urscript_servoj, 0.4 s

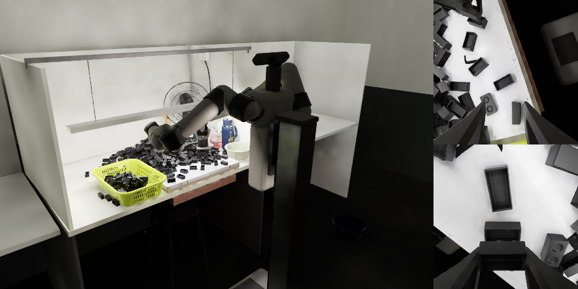R joints -56 -1 -71 -50 46 67 -15, 475 -21 49, 1 -1 -100, 78 -63 1, 41. L joints -16 63 -20 -111 1 -6 -73, 438 181 152, -1 -57 -82, -94 28 -19, 37. Camera -848 990 753, 72 -60 -34, -64 -77 0
servoj([-0.9756, -0.0171, -1.2354, -0.8717, 0.8046, 1.1653, -0.2580]) # right
rq_move(138) # right
servoj([-0.2784, 1.0937, -0.3429, -1.9405, 0.0224, -0.1062, -1.2775]) # left
rq_move(151) # left

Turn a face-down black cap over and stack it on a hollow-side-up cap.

servoj([-0.9684, -0.0081, -1.2329, -0.8739, 0.7988, 1.1476, -0.2649]) # right
rq_move(154) # right
rq_move(148) # left
